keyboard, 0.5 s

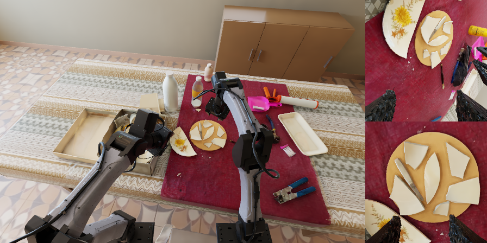R 160 650 561, -4 97 25, 85 16 -49, 46. L -52 585 384, 43 73 53, 46 -68 57, 56. Camera 820, 1 78 63, 100 -1 0

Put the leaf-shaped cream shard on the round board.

-
